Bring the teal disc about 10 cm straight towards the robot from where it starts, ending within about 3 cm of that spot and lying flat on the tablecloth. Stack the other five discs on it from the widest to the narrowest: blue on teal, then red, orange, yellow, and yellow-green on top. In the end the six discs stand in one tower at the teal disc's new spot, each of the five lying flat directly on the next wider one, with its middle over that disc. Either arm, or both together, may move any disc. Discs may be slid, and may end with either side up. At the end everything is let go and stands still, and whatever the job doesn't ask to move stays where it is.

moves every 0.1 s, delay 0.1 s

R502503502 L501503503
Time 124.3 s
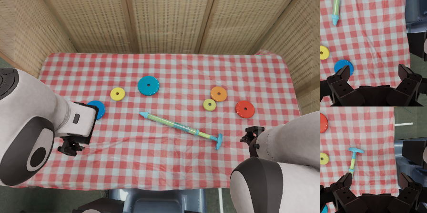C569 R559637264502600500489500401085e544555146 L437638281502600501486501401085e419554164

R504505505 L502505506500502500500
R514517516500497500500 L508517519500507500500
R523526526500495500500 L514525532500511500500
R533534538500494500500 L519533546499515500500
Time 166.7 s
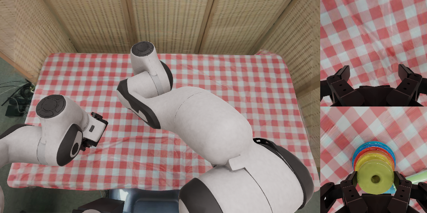C569 R481693339500600499575500434063e530578243 L428683289500600500464500407085e421546199

R501502502
hold
hold
hold
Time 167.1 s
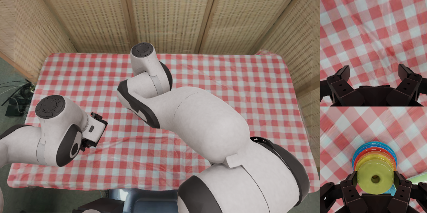C569 R481694340500600499575500434063e529579244 L428683289499600500464500407085e421546199

R501500500500500500522
R500500500500500500522
R500495500500500500522
R501491500500500500513
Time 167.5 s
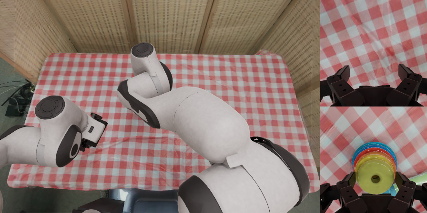C569 R482694340500600499575500434076e530578244 L428683289500600500464500407085e421546198

R511477496500500500505
R520468492
R541469484
R553478479
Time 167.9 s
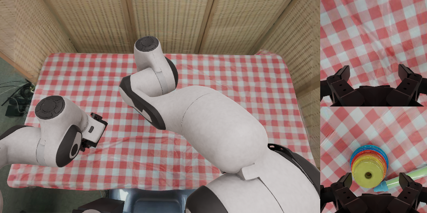C569 R490682337500600499575499434084e534570238 L428683289500600500464500407085e421546198

R563494476
R563499477
R553502479
R543500483
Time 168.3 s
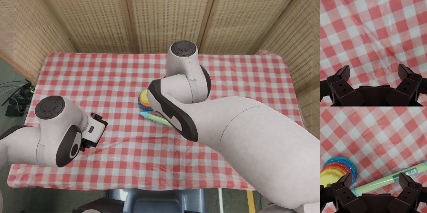C569 R514680329500600499575499434084e542561229 L428683289500600500464500407085e421546198

R522500490
R510500495
hold
hold
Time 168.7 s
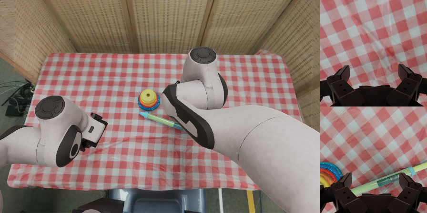C569 R524680325500600499575499434084e545558224 L428683289500600500464500407085e421546198

hold
hold
hold
hold
hold
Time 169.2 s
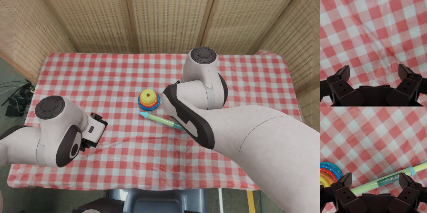C569 R524680325500600499575500434084e545558224 L428683289500600500464500407085e421546198

hold
hold
hold
hold
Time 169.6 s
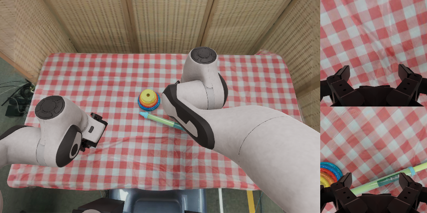C569 R524680325500600499575500434084e545558224 L428683289500600500464500407085e421546198

hold
hold
hold
hold
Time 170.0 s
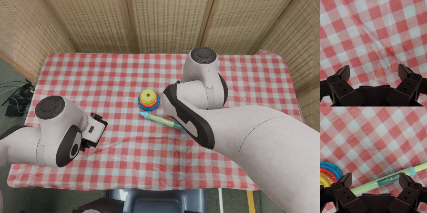C569 R524680325500600499575500434084e545558224 L428683289500600500464500407085e421546198

done
